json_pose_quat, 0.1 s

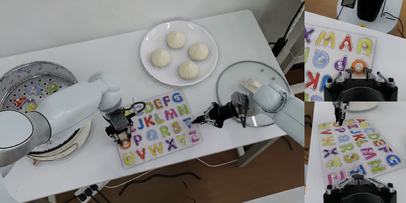R 462 -220 14, 18 69 -70, 97 -24 1, 0. L 459 41 18, -21 -5 -98, -27 96 1, 25. Camera 118 33 1071, 40 -11 -91, -26 -96 0
{"right": {"position": [0.462, -0.220, 0.014], "rotation": [0.237, -0.725, -0.568, -0.308], "gripper": 0.000}, "left": {"position": [0.459, 0.041, 0.018], "rotation": [0.111, 0.137, -0.984, 0.012], "gripper": 0.025}}

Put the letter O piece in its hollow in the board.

{"right": {"position": [0.460, -0.221, 0.011], "rotation": [0.236, -0.727, -0.568, -0.305]}, "left": {"position": [0.459, 0.042, 0.025], "rotation": [0.110, 0.137, -0.984, 0.011]}}
